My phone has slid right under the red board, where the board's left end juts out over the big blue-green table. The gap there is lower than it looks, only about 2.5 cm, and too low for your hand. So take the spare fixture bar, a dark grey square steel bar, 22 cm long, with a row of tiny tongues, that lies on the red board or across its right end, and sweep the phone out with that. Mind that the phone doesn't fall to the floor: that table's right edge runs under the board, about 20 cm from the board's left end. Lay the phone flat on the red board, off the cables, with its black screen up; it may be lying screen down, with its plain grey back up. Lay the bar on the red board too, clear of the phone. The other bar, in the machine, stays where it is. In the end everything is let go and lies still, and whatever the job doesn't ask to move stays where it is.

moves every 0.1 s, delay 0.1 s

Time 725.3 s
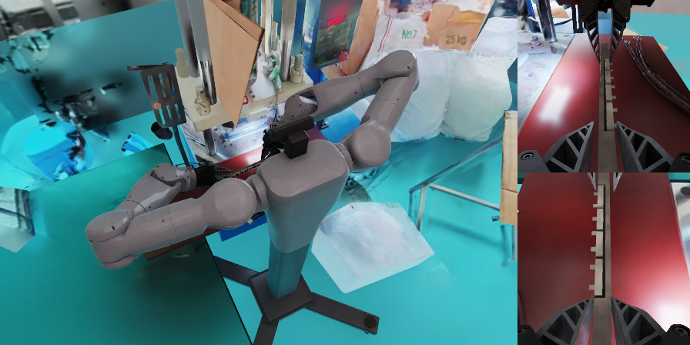C556 R502764433449582474454500589013e605677454 L476764419579545541546500411019e414693328

hold
L500500500500500500482
L500500500500500500482
L500500500500500500488
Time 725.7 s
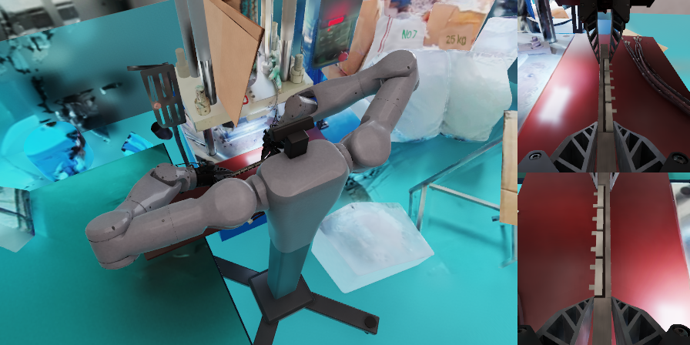C556 R502764433449582474454500589013e605677454 L476763419579545541546500411013e414693328

L500500500500500500488
L500500500500500500488
R500500500500500500524
R500500500500500500524
R500501500500500499517
hold
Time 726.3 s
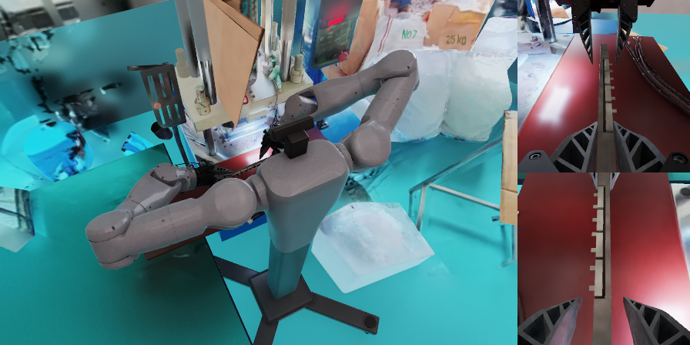C556 R502764432449582473454500589034e605677454 L476763419579545541546500411013e414693328

hold
hold
hold
R500498501500500500524
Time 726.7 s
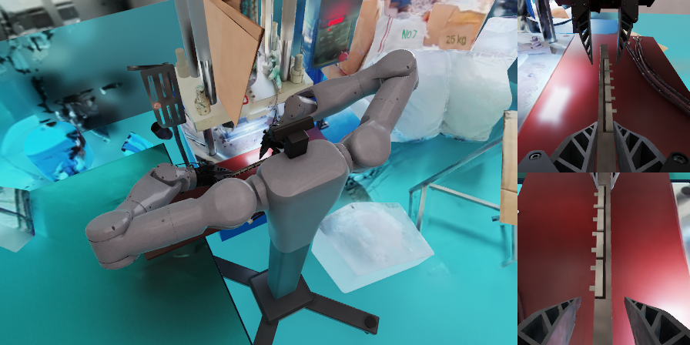C556 R502764432449582473454500589035e604677454 L476763419579545541546500411013e414693328

R500495500500500500524
R500494500500500500513
R500494499
R500495499
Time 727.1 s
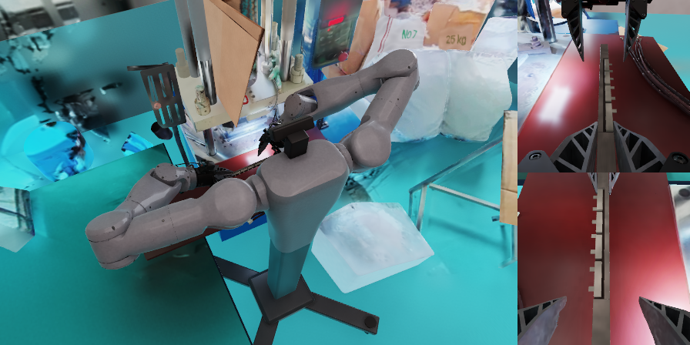C556 R502762433449582474454500589059e605676454 L476763419579545541546500411013e414693328

R500495499
R500496499
R500496500500500500524
R500496499500499500524
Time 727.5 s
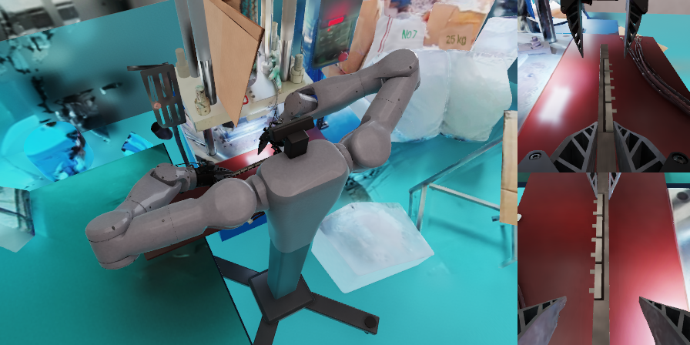C556 R501761433449582474454500589065e605676453 L476763419579545541546500411013e414693328

R500496499500499500512
R500496499
R500496499
R500496499
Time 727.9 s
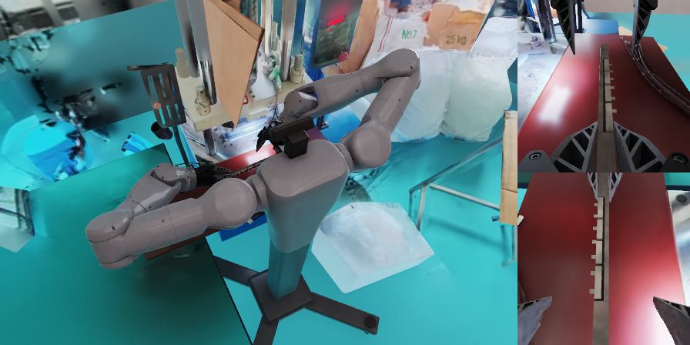C556 R501759433449582474454500589082e605675453 L476763419579545541546500411013e414693328

R501496499
R501496499
R500496499
R500497499
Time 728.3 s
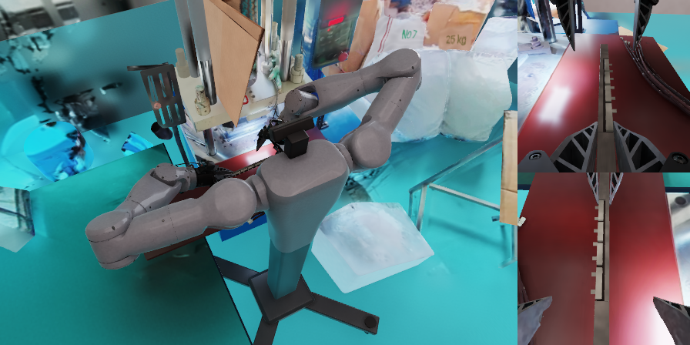C556 R502758433449582474454500589082e606675452 L476763419579545541546500411013e414693328

hold
hold
hold
L499499499500499499490e501501498
L498496496500497496490e503504491
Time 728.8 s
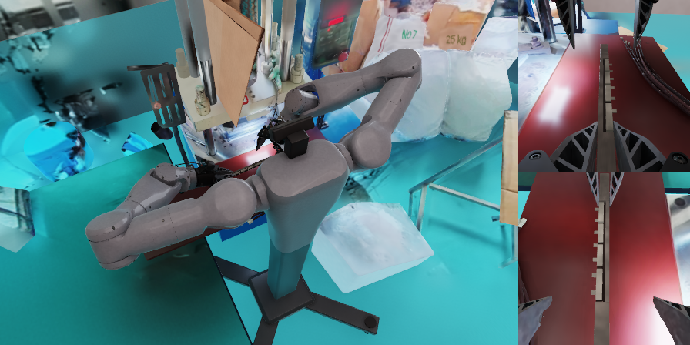C556 R502758433449582474454500589082e606675452 L476763419579545542547500412013e415693327

L496493493500495491490e507508481
L493490488501492488490e512510473
L486490483500488486490e519510463
L479488478500485485490e526507457
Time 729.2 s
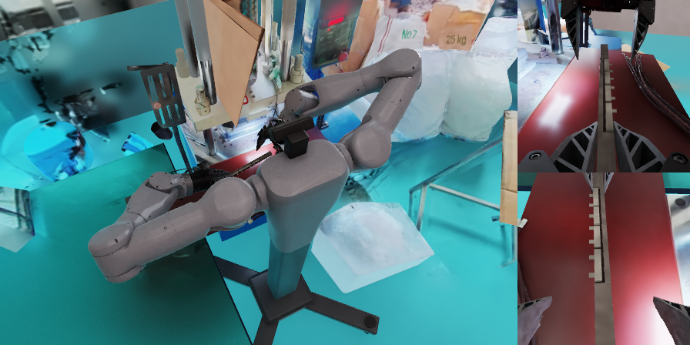C556 R502758433449582473454500589082e606675452 L474760415581533549553494416013e419696318

L472488472501483486490e532501453
L466488465501481488490e539494452
L462489458501479491490e545486453
L459488452501479494490e550477457
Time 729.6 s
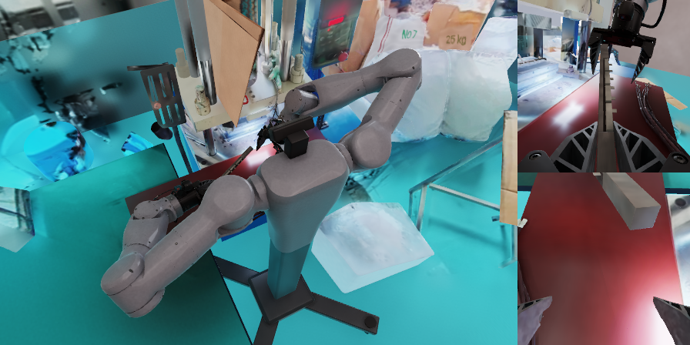C556 R502758432449582473454500589082e606675452 L461752401569515571572484433013e435693298

L460487445499479498490e553469464
L462485442498480502490e555462471
L467482441496482505490e554458480
L472480443495484508490e551457489
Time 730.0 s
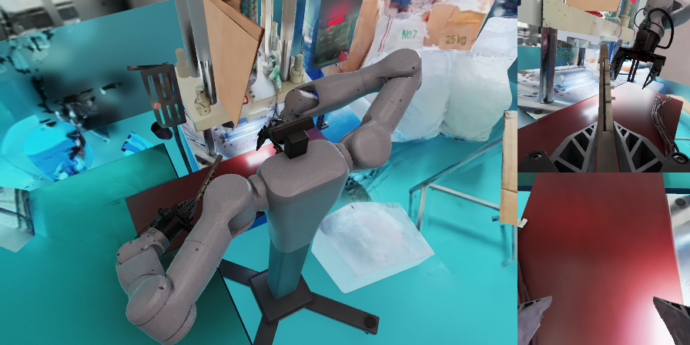C556 R502757432449582473454500589082e606675452 L447746381551515585586484452013e453683287

L478479447494486509490e546458497
L484480454494489509490e539462502
L488482463494492508490e531469506
L492486473495495506490e523477506
